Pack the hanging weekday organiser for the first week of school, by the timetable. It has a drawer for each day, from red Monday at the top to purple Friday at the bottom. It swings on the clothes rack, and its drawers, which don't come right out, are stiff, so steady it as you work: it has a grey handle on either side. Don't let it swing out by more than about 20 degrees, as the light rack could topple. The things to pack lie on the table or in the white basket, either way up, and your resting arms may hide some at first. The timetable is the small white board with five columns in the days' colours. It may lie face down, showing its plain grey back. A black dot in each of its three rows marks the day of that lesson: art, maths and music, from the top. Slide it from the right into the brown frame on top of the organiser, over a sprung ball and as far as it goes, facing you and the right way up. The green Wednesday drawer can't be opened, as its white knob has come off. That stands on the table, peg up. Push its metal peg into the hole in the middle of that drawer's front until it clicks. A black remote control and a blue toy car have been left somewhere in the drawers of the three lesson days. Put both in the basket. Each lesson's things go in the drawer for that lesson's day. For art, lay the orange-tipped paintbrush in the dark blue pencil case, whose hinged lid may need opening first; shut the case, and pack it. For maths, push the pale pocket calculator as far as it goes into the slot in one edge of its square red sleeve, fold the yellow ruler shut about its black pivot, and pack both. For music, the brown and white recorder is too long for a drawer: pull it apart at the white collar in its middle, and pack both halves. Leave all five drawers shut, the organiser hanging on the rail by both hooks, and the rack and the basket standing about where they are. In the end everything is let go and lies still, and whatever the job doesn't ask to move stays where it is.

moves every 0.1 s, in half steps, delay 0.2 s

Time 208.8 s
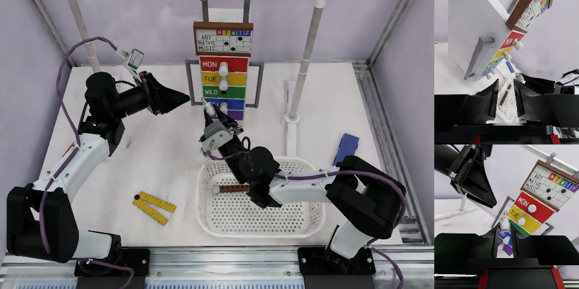C559 R493664375448468579581453535023 L477660384585503552543441432035

R513508502471524517490 L471540533530504527500
R513510502471524517490 L471540533530504527500
R512512500471524517490 L473538532529504525500
R510516501471524517490 L473540532527502526500
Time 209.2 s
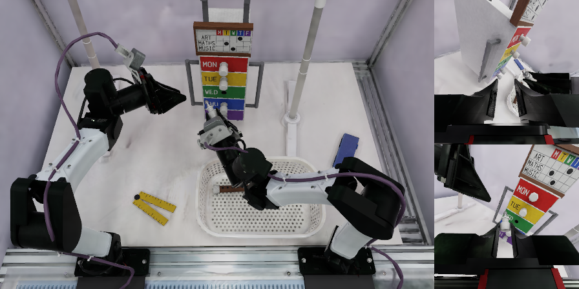C559 R494667375458476588587463532023 L474663389586505551548457423038

R511518503471524515490 L476540535526502524500
R510522501471522515490 L479540536526502524500
R508528502471522515490 L485540537525504522500
R508530502470522513490 L490540534522504522500
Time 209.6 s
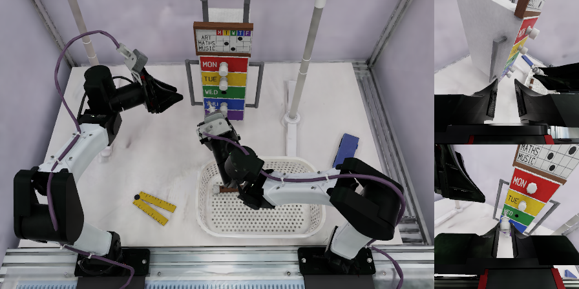C559 R495668376468483593592473527023 L472666392586507550550472418038

R509528507472524512490 L494536534520504518500
R511532507472524512490 L495534531517502518500
R512532509473524509490 L501530530516502516500
R512536509474522506490 L505528527513502513500
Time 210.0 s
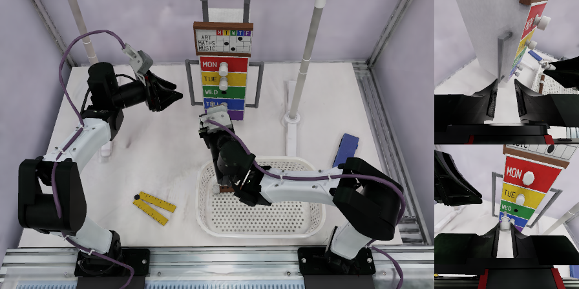C559 R496670377480493598597485519023 L471670398586510549550488414038

R512536509476520503490 L508526525509500511500
R514534508478518502490 L514526524505500509500
R515532510481518500490 L517524520501500506500
R518528510481518500490 L514522520
